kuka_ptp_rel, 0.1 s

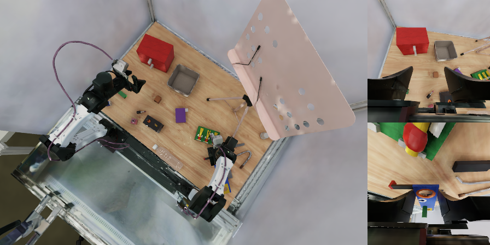R joints 4 94 57 -53 0 -46, 248 -317 32, -1 0 -100, 76 -65 -1, 58. L joints -1 53 51 -19 1 -8, 324 291 260, 93 -4 -35, 1 -99 15, 90. Camera 170 -107 1087, 13 8 -99, 60 -80 1

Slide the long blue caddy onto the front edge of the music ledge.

R: PTP_REL {A1 -0.17, A2 -0.59, A3 0.40, A4 -0.67, A5 -0.38, A6 -0.17}
R: GRIP(16.7)
